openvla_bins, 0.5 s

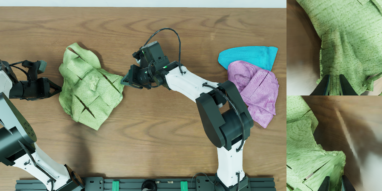R -69 -52 920, -76 15 63, 65 24 73, 12. L -316 -23 896, 56 -3 83, 82 -15 -56, 11. Camera 908, 2 -33 -94

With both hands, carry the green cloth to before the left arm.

133 128 124 128 128 128 113 123 128 124 130 127 129 114
